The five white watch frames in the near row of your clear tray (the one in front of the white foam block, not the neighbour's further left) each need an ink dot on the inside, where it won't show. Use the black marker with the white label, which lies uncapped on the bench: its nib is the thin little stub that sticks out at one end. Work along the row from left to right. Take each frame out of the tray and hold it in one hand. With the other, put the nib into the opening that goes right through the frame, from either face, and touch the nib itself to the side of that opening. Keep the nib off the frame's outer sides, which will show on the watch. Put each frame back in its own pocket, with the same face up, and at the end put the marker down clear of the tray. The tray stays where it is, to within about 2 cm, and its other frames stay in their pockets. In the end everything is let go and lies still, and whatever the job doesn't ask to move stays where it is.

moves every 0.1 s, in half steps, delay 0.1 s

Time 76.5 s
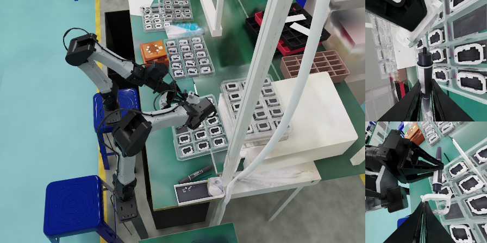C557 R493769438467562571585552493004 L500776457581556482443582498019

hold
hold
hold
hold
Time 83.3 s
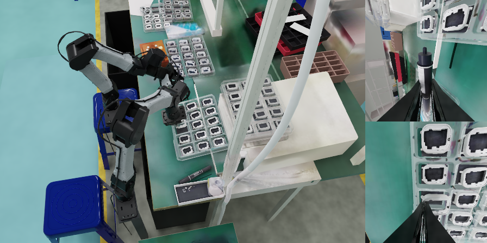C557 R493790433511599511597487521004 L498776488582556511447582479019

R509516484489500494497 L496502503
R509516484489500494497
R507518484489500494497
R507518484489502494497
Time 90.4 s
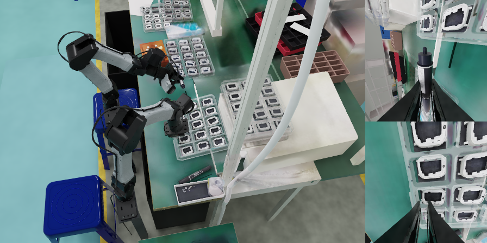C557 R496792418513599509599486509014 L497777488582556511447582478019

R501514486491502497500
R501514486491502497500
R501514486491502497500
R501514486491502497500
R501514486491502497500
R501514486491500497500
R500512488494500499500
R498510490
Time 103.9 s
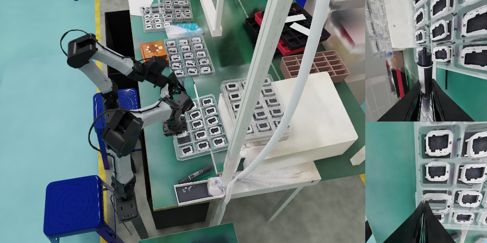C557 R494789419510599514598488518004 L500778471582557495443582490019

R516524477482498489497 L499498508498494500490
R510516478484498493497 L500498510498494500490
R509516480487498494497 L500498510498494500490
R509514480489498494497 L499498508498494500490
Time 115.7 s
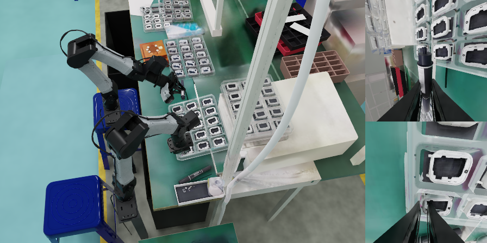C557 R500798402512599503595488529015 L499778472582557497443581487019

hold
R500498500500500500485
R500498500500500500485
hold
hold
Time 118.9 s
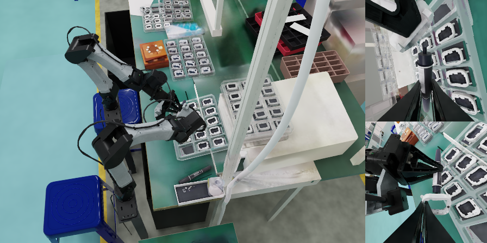C557 R488770426478562575581554479004 L497778442576557469442581507019

R494502503502494500497 L501500506
R495500505502494500497 L501500504
R495500505502494500497
R495500505502494500497
R495500505502494500497
R494500503502494500497
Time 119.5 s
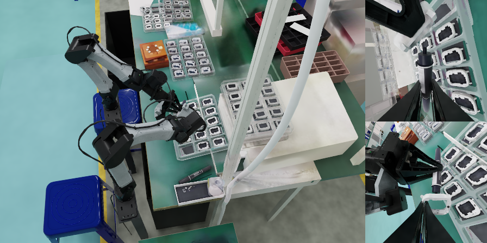C557 R488770426478562575581554479004 L497778443576557469442581507019

R495500505502494500497
R495498505504494499497
R495496505
R495496505
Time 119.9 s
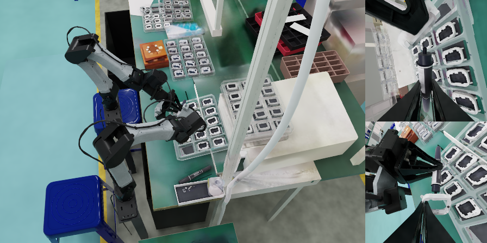C557 R488771426478563575582554479004 L497777443576557469443582507019

R495496505
R495496505
R495496505
R495496505
R495496505
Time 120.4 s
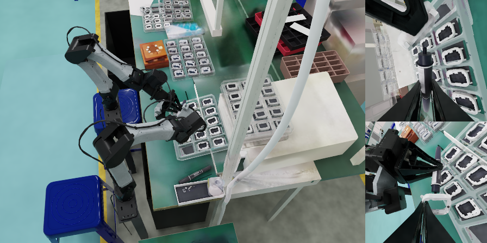C557 R487771426477562575582554480004 L497777443576557469443582508019

R494496503
R496496503
hold
hold
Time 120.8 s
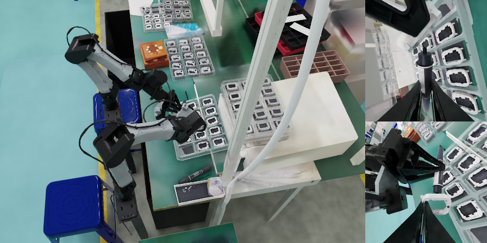C557 R487770426476562575582554482004 L497777443576557469443581508019

hold
L499502494
L498502488
L495502485500504500490
L495502483
L494502479500506500490
L494502477500506500490
L494502477500506500490
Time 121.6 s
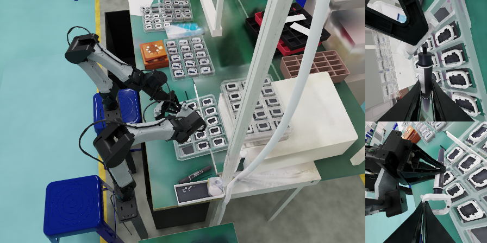C557 R487770426476561575582554482004 L497777441576557467443581509019

L493502475500506500490
L493500475500506500490
L491502475500506500490
L492502477500506500490
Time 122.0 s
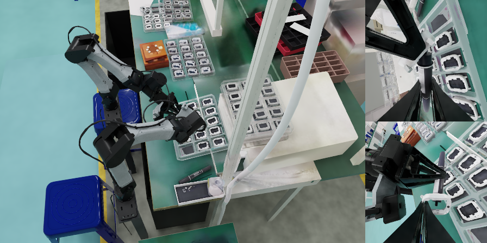C557 R487770426476561575582554482004 L496777438574557465443581511019

L492502477
L494502481500504500490
L493500481
R502496502 L493500481
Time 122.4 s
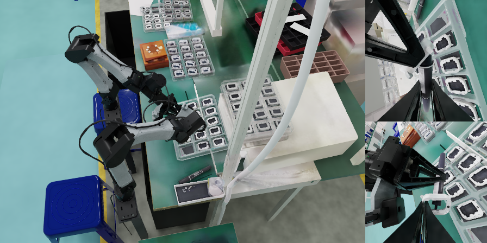C557 R487770426476562575582554482004 L496777437574557465443582512019

R502496502 L493500483
R502496502 L493500483498506500490
R500496502 L493500483496506501490
R500496502 L493500483496506501490
R502496502 L493500481498506500490
R502496502 L493500481498506500490
R502496502 L493500483498506500490
R502496502 L493500483496506501490
R502496502 L493500483496506501490
R502496502 L493502483498506500490
R502496502 L493500483498506500490
R502496502 L493502483496506501490
R502496502 L493500483496506501490
L493500483498506500490
R502496502 L493500483498506500490
L493500483498506500490
L493500483498506500490
L493500483498506500490
L500500500500500500490
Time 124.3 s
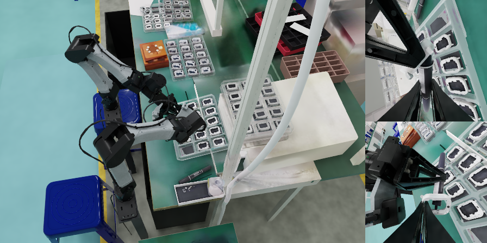C557 R487771426476562575582555481004 L496777437574557465443582512019

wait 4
L501502506500498500490
L504502513500496500490
L512502545500486500490
L517502574500476500490
R500506498495500497497 L523504614500462502490
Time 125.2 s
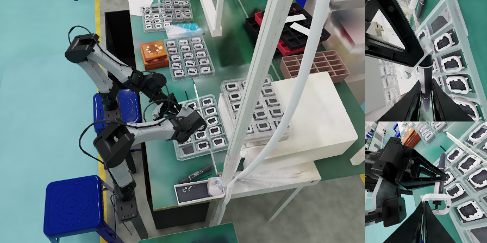C557 R487768427476560576583554484004 L497777441576556467443582509019

R496518491491502497497 L523504638500454502490
R496538478477498488497 L519500671508448509490
R494556467466492480497 L514496693511444516490
R501576447450482460497 L485516710519442535490
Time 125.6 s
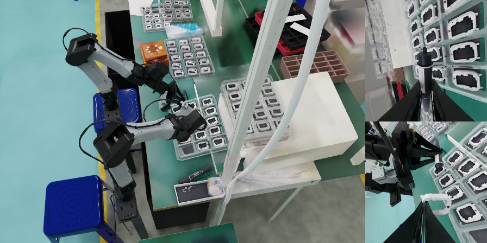C557 R486770426476564573584551483004 L499777466578561489438578494019

R515586434441474442497 L454542718522442555490
R528588418430462429497 L415562684518456578490
R536586404423454424497 L395560653514470591490
R542572397422448427497 L398538598508492588490
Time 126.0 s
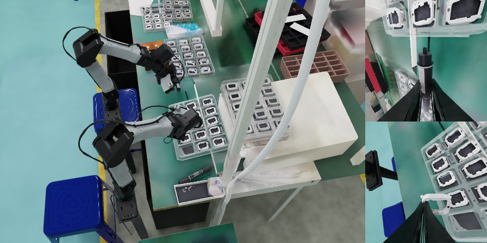C557 R487780418486586550597521490004 L486785493545589507414545476019

R546558392420446429497 L405524562503508583490
R546548404427454442497 L427524534502516565490
R544542417435462455497 L446532526503516548490
R547542443451476466497 L455554520504512534490
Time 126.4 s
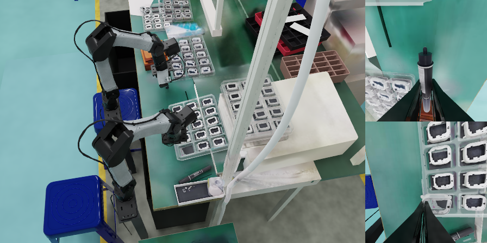C557 R492786408503597524599494511004 L475788497511599502403512479019

R549540465466488472497 L460570515504506524490
R537530477476494480497 L464560513505502517490
R518524474479498487497 L461550507503500516490
R508518474482500493497 L470532503498496513490
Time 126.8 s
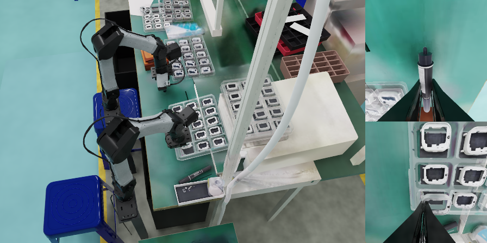C557 R499790406513598513597484521004 L473794497504600502401504483019

R504514477485502495497 L477526498496492509490
R502514477485502497497 L477524496493492507490
R502512477485502497497 L479522496493490507490
R502512477487502496497 L477522498495492507490
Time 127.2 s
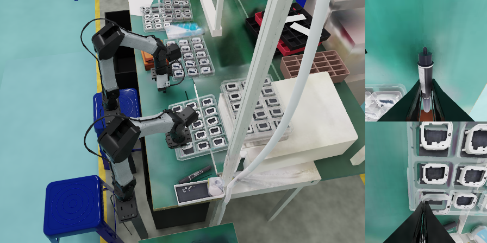C557 R499791406514598512596484521004 L473795496504600500402504482019

R502510479487504496497 L476524500497492509490
R500510480487504496497 L474524503497494509490
R500510478487504496497 L474522503498494511490
R500510478487504496497 L474522503498494511490
R500510478487504496497 L474522503498494511490
R500510478487504496497 L474522505498494511490
R500510478487504496497 L474522505500494510490
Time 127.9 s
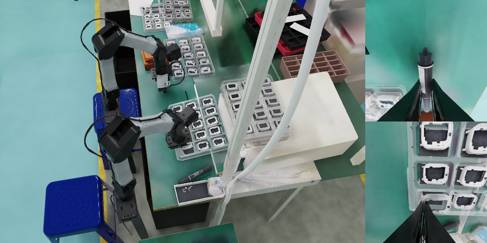C557 R499791406514598512596484522004 L473795496505600499402505482019

R500510480489504498497 L476522504499494508490
R497510482492502499497 L474522505500494510490
R496510487494502501497 L474522503498494511490
R494510489494502501497 L474522503498494511490
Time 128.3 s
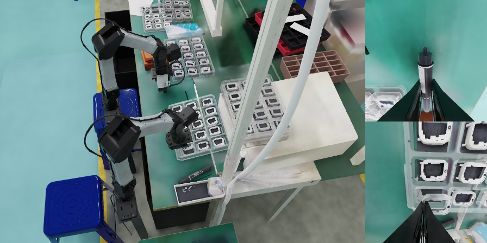C557 R500791405517598509596482522004 L473795496505600499402505481019

R492510489 L474522505500494510490
R492510489 L474522505500494510490
R492510489 L474522505498494511490
R492510491 L474522505498494511490
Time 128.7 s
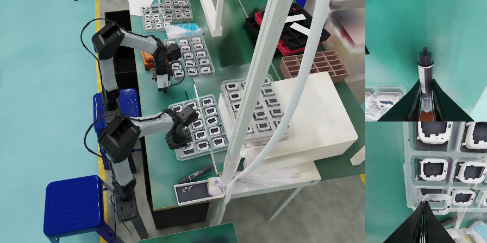C557 R500791405517598508596481522004 L473795496505600499402505481019

R490510492 L474522505500494510490
R490510492 L474522505500494510490
R492510491 L474522505500494510490
R492510489 L474522505500496510490
R492510491 L474522505500496510490
R492510491 L474522505500496510490
R492510491 L474522505500496510490
R492510491 L474522503500496510490
R492510491 L476520504499496508490
R492510491 L485512505501496506490
R493508493 L489508506
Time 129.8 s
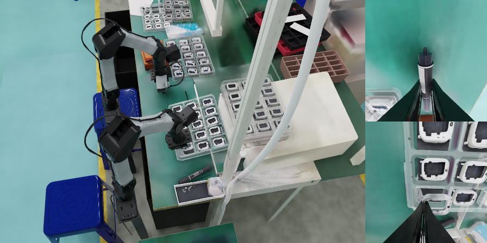C557 R500791404517598507596482522004 L471796496503600498402502480019

R495504495 L489508506
R497502496 L489508506
L489508506
L489508506
R500506498 L491508504
R502512498496500503497 L491508504
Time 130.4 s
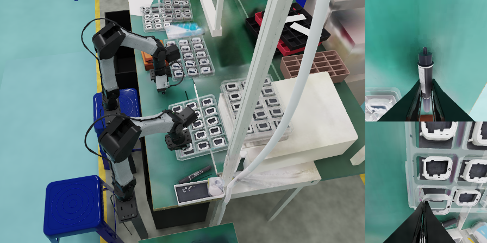C557 R499792404516598507596483522004 L471797496502600498402502479019

R502514498 L494504503
R502514500 L496504503
R504512499498500500497 L496502503
R504512501 L496502503
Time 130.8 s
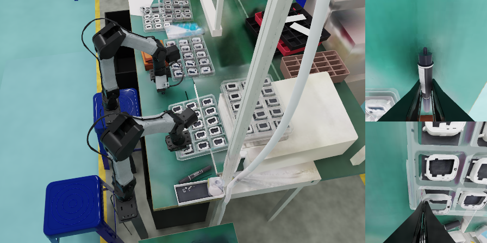C557 R499794403514599504596485522004 L471797496502600498402501479019

R504514501498500502497 L496502503
R504516501 L496502503
R507512503498500500497 L496502503
R504514501 L496502503
